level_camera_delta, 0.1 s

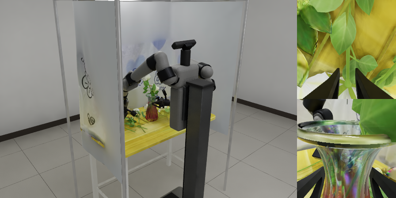R 32 751 1976, -99 -7 -13, -14 0 99, 63. L -213 875 1886, -16 99 3, -24 -1 -97, 22. Camera 907, 0 34 94, 100 0 0

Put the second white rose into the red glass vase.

R500500500500500500486 L499506502502501503501
